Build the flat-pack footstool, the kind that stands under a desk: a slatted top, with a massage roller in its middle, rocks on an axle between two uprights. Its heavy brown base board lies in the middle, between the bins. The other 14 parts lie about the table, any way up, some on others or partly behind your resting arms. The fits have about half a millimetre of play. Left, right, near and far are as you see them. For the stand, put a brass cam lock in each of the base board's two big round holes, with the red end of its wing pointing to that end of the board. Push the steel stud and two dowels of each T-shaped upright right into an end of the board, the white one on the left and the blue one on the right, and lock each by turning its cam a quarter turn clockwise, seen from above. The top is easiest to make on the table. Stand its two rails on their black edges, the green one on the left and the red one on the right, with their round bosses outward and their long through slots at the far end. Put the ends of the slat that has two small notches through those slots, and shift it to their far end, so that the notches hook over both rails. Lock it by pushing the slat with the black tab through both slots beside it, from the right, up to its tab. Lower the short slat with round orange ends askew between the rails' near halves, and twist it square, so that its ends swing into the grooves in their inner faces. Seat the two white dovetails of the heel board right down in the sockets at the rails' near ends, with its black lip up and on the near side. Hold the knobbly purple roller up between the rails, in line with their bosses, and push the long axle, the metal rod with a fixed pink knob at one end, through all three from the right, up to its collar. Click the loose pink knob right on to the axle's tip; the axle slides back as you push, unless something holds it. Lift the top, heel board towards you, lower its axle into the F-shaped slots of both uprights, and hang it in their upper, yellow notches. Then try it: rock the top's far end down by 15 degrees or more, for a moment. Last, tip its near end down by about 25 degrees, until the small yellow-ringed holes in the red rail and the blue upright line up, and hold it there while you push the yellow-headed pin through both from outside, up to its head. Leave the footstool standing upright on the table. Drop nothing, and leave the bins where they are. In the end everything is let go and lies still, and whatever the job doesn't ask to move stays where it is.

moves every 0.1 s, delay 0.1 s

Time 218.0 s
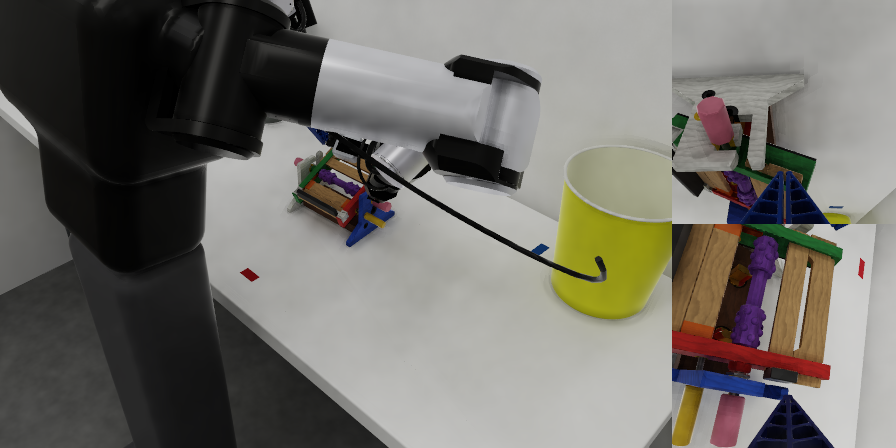C538 R519676508480567572537437568000e540588404 L494678542531591471569500573004e409598550

R501503500 L503501500
L503499500
L503498500
L503498500
L503498500
L502499500
hold
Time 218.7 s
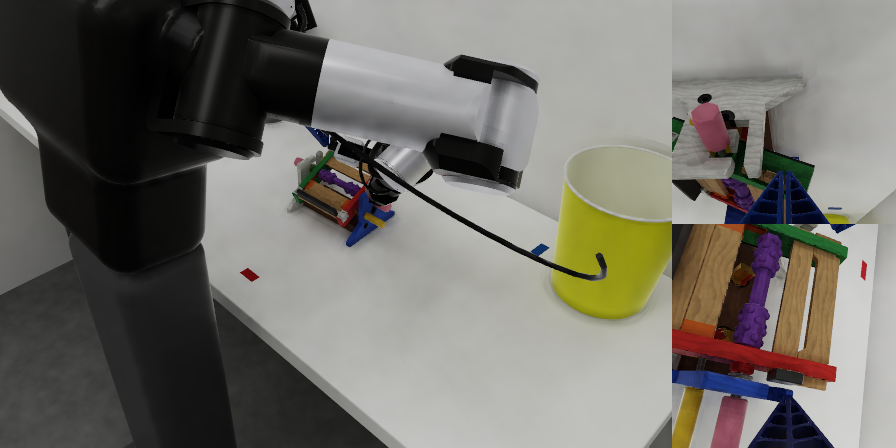C538 R519677509480567572537437569000e540589405 L494679542531591471568500573004e409599549

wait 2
R500502501 L502501499
R500504503 L504502498
R499504503 L505502497
R498502502 L504501498
R498501502 L503500498
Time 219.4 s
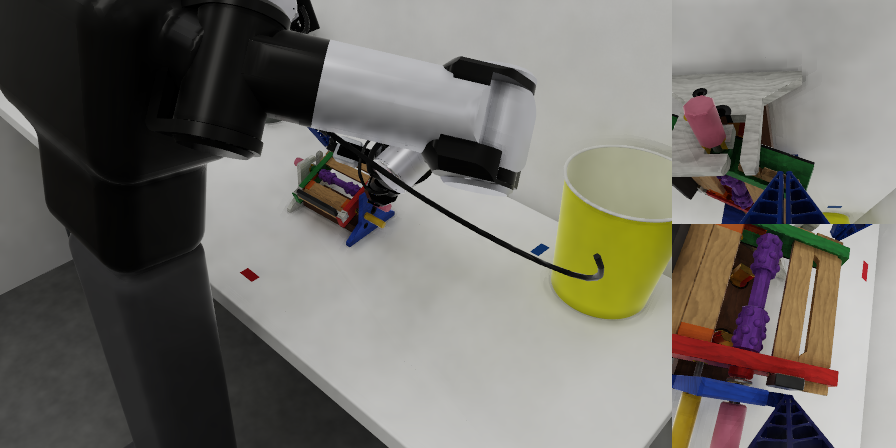C538 R519678510480567572537437569000e540590406 L496680541532590471568500573004e410600549

R498500503 L503500498
R498500502 L502500498
R498500501 L502499499
R498500501 L502499499
R498499501 L502499499
R498499501 L501499499
R498499501 L501499499
R498499501
R498499501
R498499501
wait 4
R498500501
R497500502
R496499503
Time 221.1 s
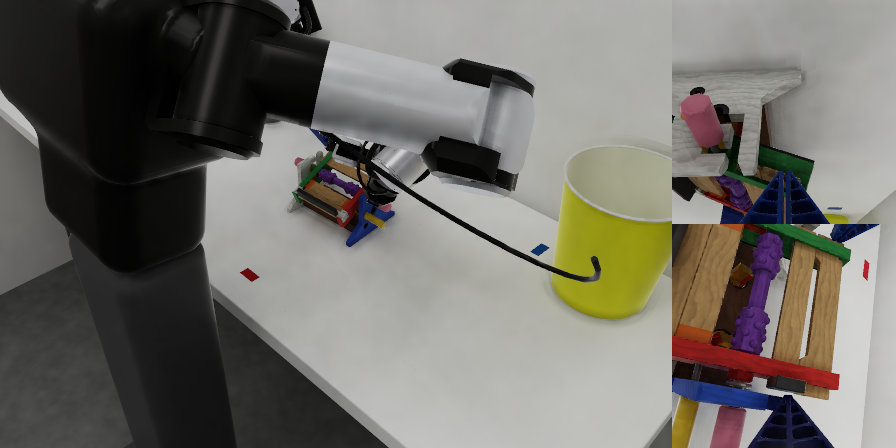C538 R518678510480567572537437569000e540591407 L497680541531591471568500573004e411600549

R495499503
R495499503
R495499502
R495499502
R495499502
R495499502
R495499502
R495499502
R495499502
R495499502
R495499502
R495499502
R495499502
R495499502
R502497496
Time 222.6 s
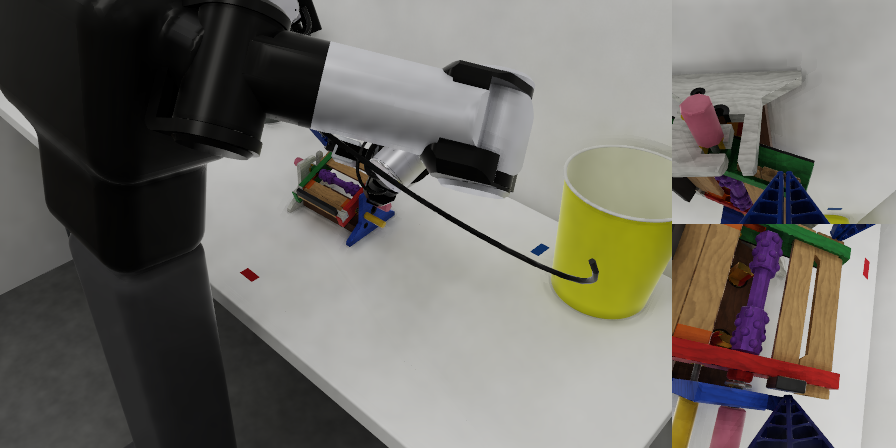C538 R519679511481567572537437569000e540591406 L496680541531591471568500573004e411600549

R509496489
R516499478
R519506471
R516509475
R512512482
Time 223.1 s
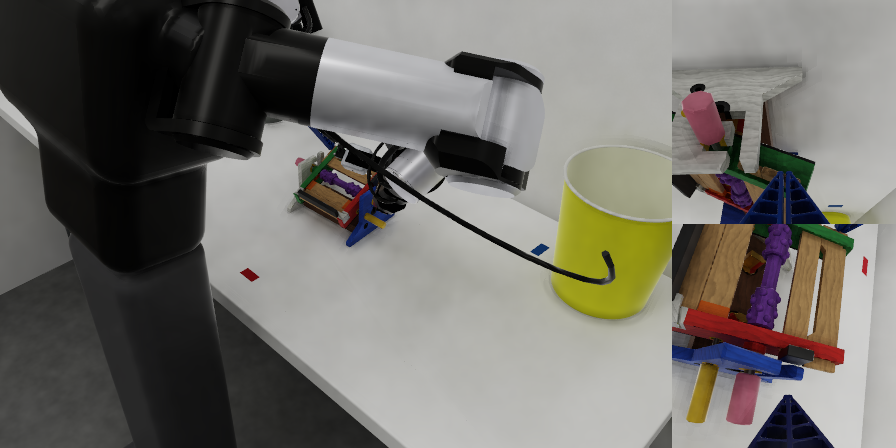C538 R522678503479566572537437568000e540587401 L497680540532590471568500573004e411600549

R511514485
R512516484
R510512487
R507511493
R505510497
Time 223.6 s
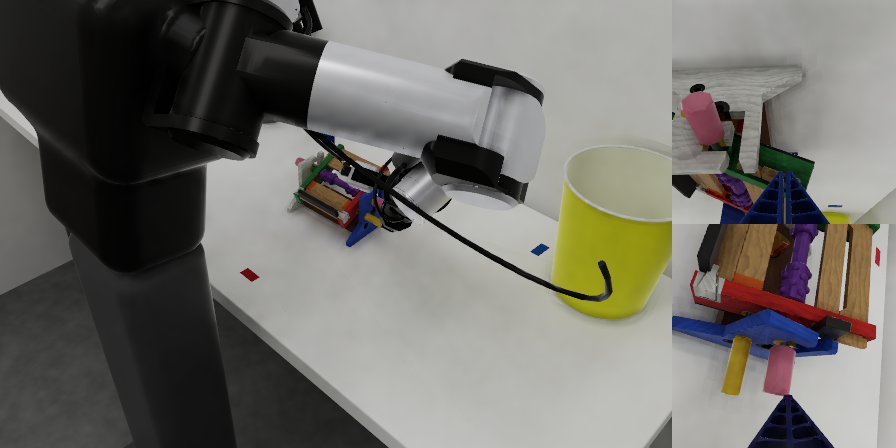C538 R524683498478566572537437568000e540589399 L497680540532590471568499573004e411600549

R503508500
R503509499
R502509498
R501507497
R499507498
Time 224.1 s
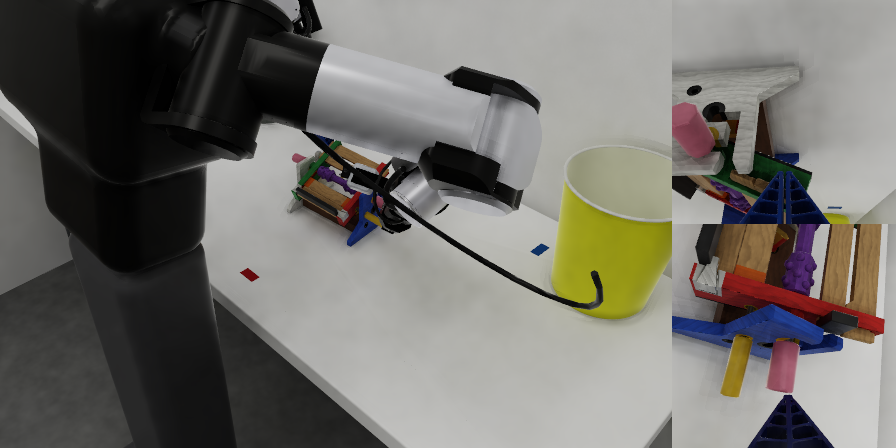C538 R524684499479565573537436568000e539591399 L497680541531591471568499573004e411600549

R498507498
R500500500500500500500
R500500500
R500502499
R501502499
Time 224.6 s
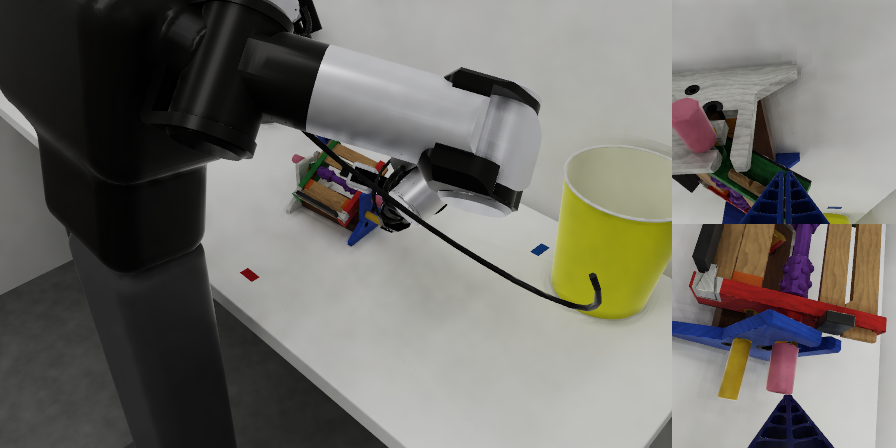C538 R524683500479565573537436567000e539591399 L497680541531591471568499573004e411600549

R501502499
R501502499
R501500499
R501499499
R501498499 L499500500
R501497498 L498500501
R505499496 L497500502
R510501494 L496500504
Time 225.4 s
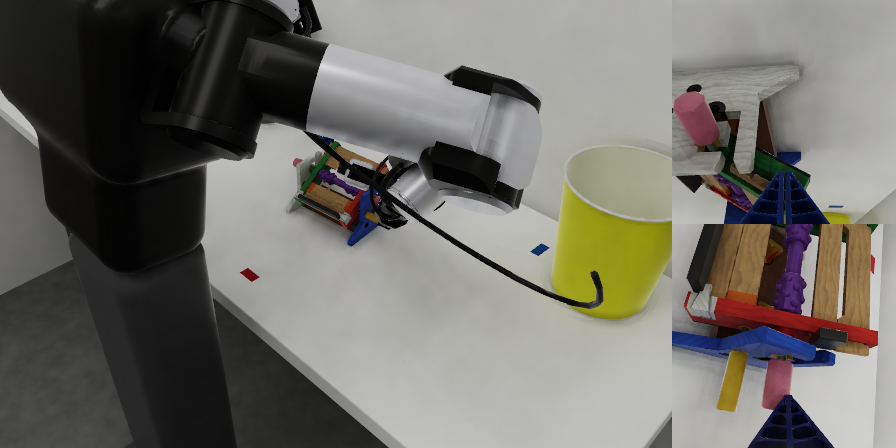C538 R522682500477564574537436567000e539590399 L497680540532590471569500573004e411600549

R510502494 L496500503
R510502493 L496501504
R511502493 L496501504
R511502493 L495501504
R509502495 L496501504
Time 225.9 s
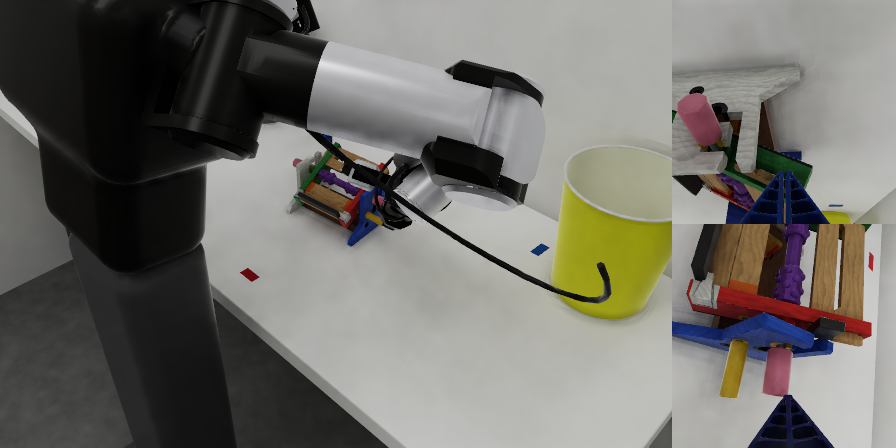C538 R524681499477564574537436567000e540588398 L496679541532590471569499573004e410599549

R507502496 L498501503
R506503497 L498501503
R506503497 L498501503
R506503497 L498501503
R506503497 L498501502
R505502497 L498501502
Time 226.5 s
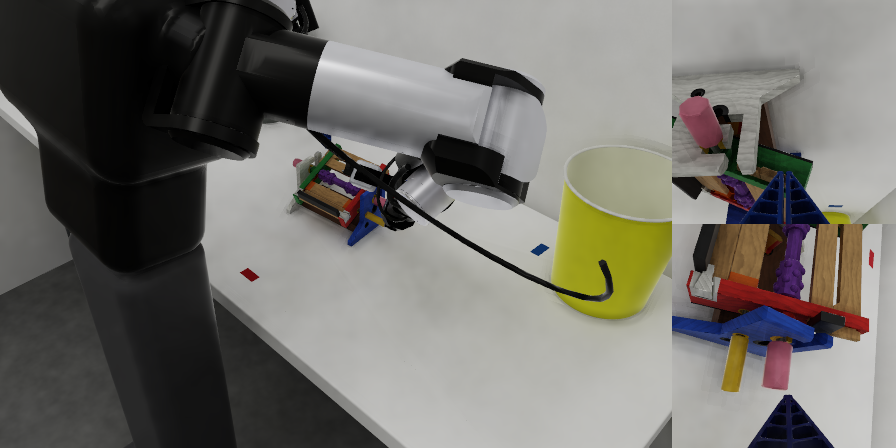C538 R525682498478564573537436567000e540588398 L495679541532590471568499573004e410599549

R503501498
R502501499
hold
hold
hold
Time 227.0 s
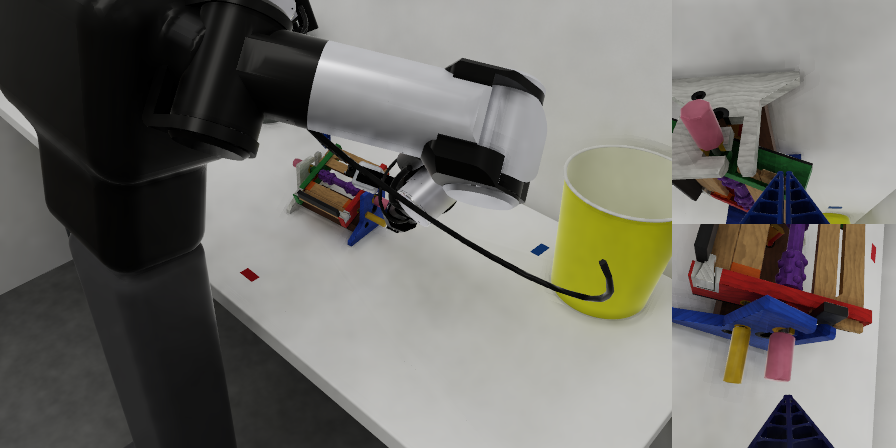C538 R526682498479565573537436567000e540588398 L495680542532590471568499573004e409599549

hold
R501500499496500495500 L491501505
R502500498492500491500 L481502510
R501497500492499489500 L473503513
R502498500492499489500 L472503512
R499498501494499492500 L479502509
R499500501495499493500 L485505497
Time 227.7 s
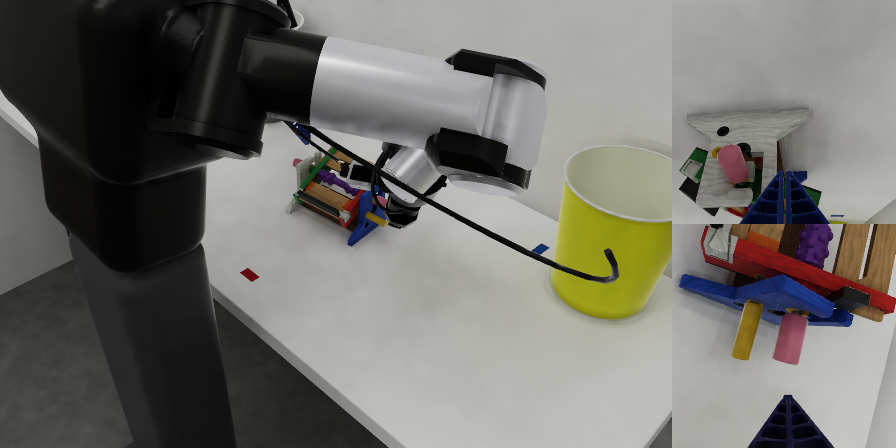C538 R528683496491577563527441576000e541586401 L484681548531591472568499573004e400598551

R501502499494500492500 L487507488
R499501501495500494500 L488507489
R497502503498499497500 L491506490
R498505502 L493506491
R499507500 L494506491
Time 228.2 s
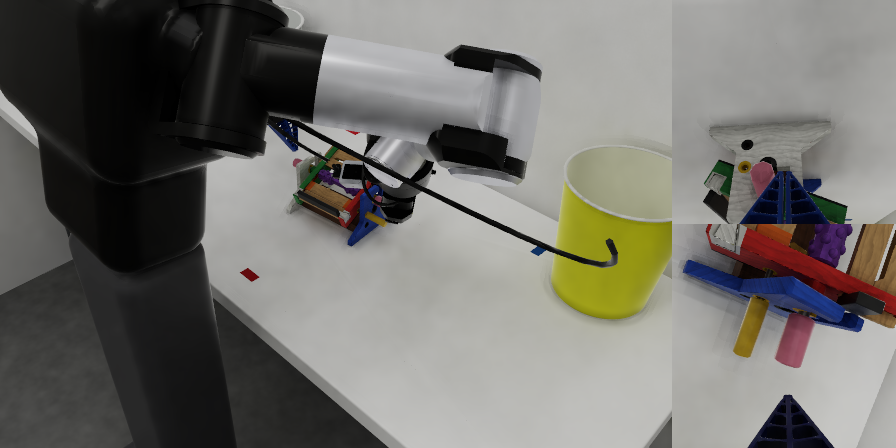C538 R528684497498582557521444580000e541586405 L478684544532590471568499573004e394599551

R499506500 L495504492
R499504501 L495503493
R500502501 L496503495
R498501502 L500502496
R496501503 L504501495
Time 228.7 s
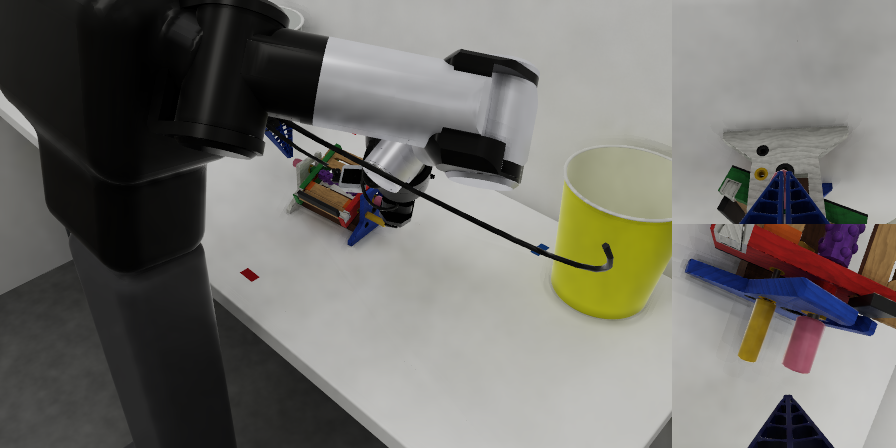C538 R528686497499582557521445581000e541588406 L475686542532590471568499573004e392599550

R495501504 L506500494
R496501503 L505499495
R498500502 L503500497
L502500497
L502500498
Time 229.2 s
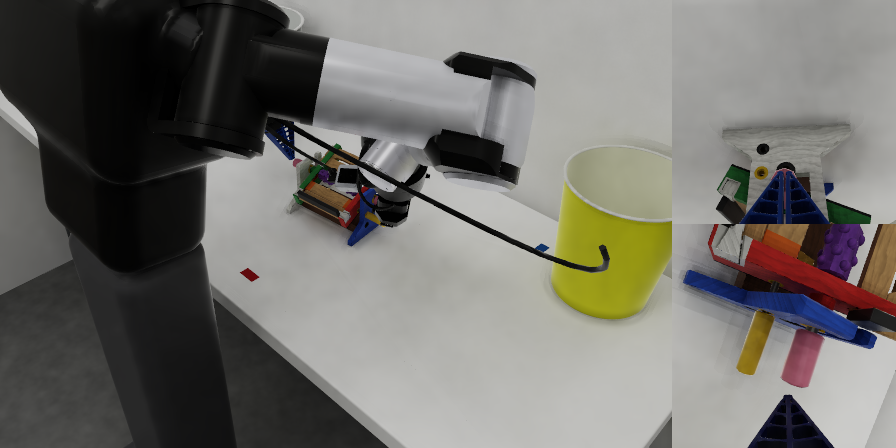C538 R526686498498582557521445581000e540589407 L477686540531590471568500573004e392600550

L501500498
L501500498
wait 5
R499500500 L501500499
R498500501 L502500499
R497500502 L503500498
R496500503 L503500498
R496499503 L502500499
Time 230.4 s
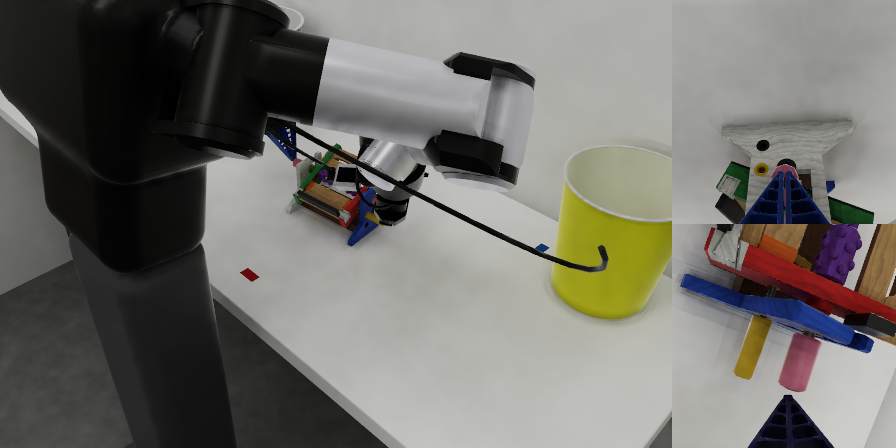C538 R526686499499582557521445581000e540589407 L478686539532590471568500573004e393600550

R497499502 L502500499
R497499502
R497499502
R497499502
R497499502
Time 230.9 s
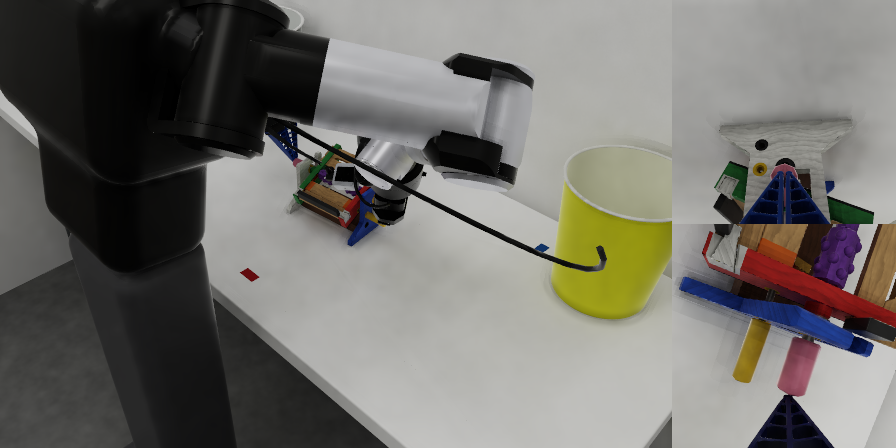C538 R525686499499582557522445581000e540589408 L478686539531591471568499573004e394600550

R497499502
R498499501
R498499501
R498499501
R498499501
R498499501
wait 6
R499499501 L501499498
R498499501 L502499498
R498498501 L503499497
R498498501 L503499497
R498498502 L503499497
R497499502 L503499497
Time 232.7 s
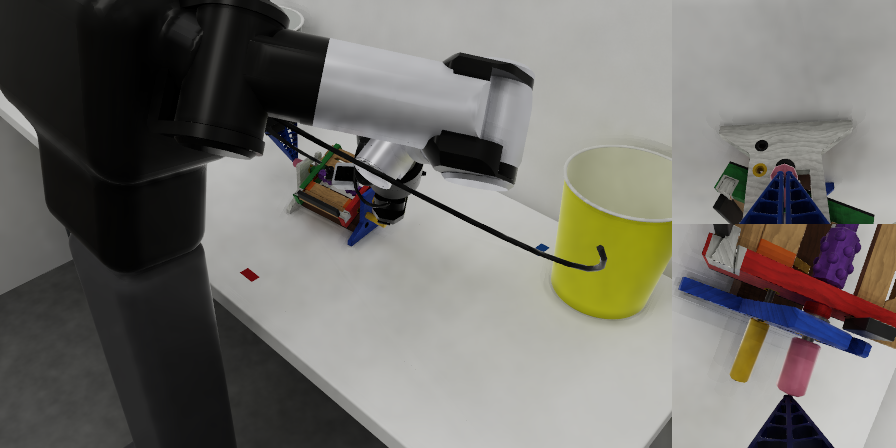C538 R525686499499583556521445581000e540589408 L478686539531591472568500573004e394600550

R497499501 L503499497
R497499501 L503499497
R497499501 L503499497
R497499501 L503499497
R497499501 L503499497
R497499501 L503499497
R497499501 L503499497
R497499501 L503498497
R497499501 L503498497
R497499502 L502499497
R497499502 L502499497
R499500500 L501499499
R500501499 L499499501
R505498495 L494496504
R510495491 L490493508
R511483492 L493480506500499500540
R509473494 L498469502501499501540
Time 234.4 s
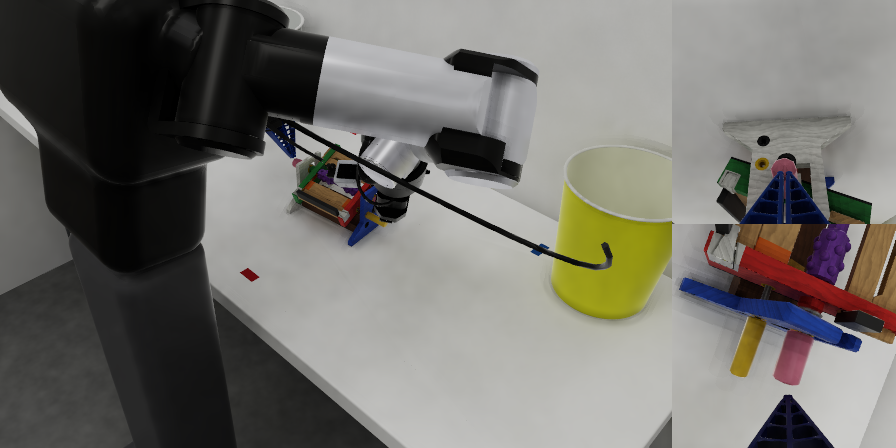C538 R526684499497582558521444580000e541588406 L477684540532590471569499573004e392599551

R503465500500500499540 L505463498501500500527
R501465501499501499540 L507464496501501500508
R501475500499501499534 L505475498
R503484501500500499514 L503484500
R505496497 L499494502
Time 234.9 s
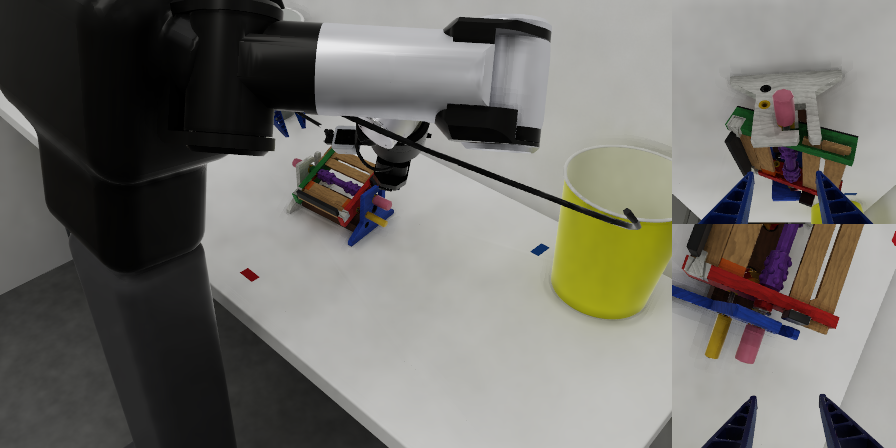C538 R525667499497582558521444580043e542576405 L479668538531590471568500573044e392591553

R506500497 L499498503
R506502496 L498500503
R506502496 L498500503
R506503497 L498500503
R506503497 L499500503
R505502497
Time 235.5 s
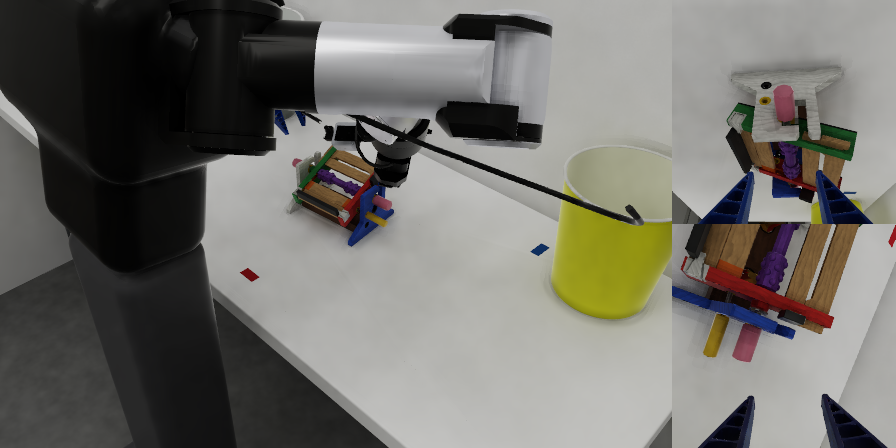C538 R525666499497582558521444580045e542575404 L479667538531591471568500573044e392591553

R503501498
R501501499
hold
hold
hold
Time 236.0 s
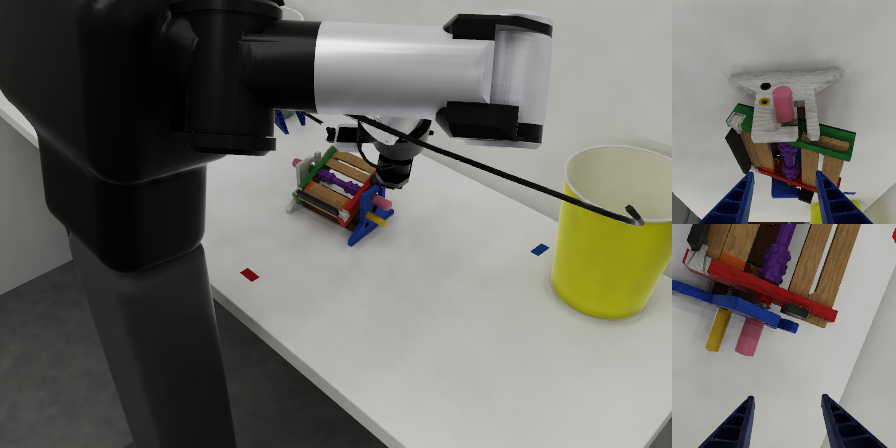C538 R526667499498582557521444580045e542575404 L479667538531591471568500573044e392591553

hold
hold
hold
hold
hold
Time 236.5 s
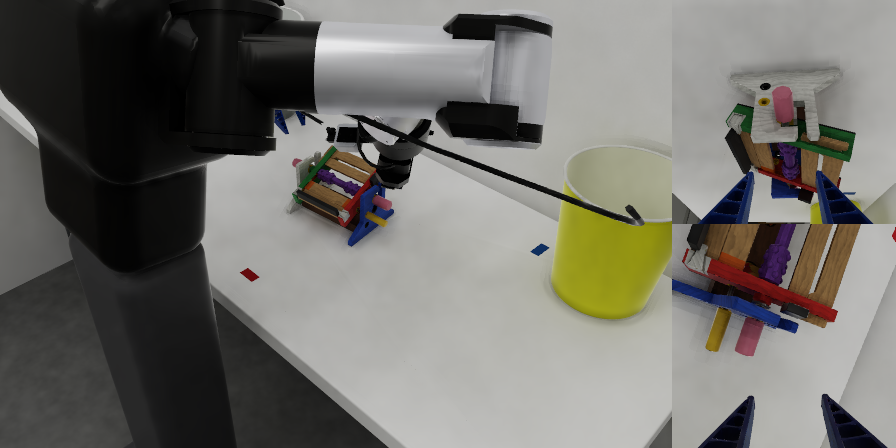C538 R526667499498582557521444580045e542575404 L479667538531591471568500573044e392591553

hold
hold
hold
hold
hold
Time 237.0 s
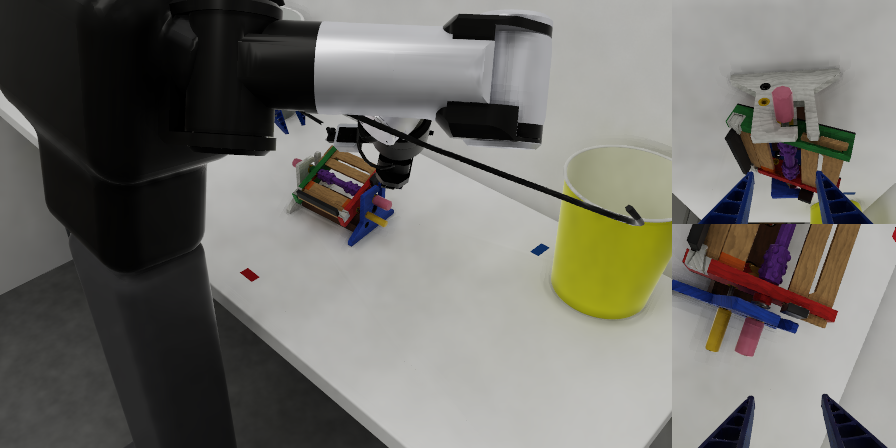C538 R526667499498582557521444580045e542575404 L479667538531591471568500573044e392591553

done
